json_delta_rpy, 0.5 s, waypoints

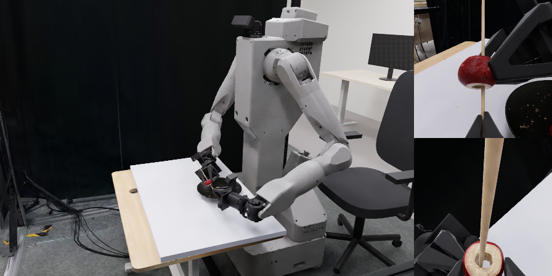R 432 310 124, 34 94 -6, 75 -30 -59, 29. L 419 350 98, 43 -90 0, -90 -43 0, 1. Camera 872 1497 780, -32 -88 -34, -94 34 0

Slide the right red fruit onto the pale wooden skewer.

{"right": {"position": {"x": -4.3, "y": 7.9, "z": -7.2}, "rotation": {"roll": -0.1, "pitch": -0.1, "yaw": 0.1}, "grip": 0.32}, "left": {"position": {"x": -0.1, "y": 0.0, "z": 0.0}, "rotation": {"roll": 0.0, "pitch": -0.1, "yaw": -0.1}, "grip": 0.00}}
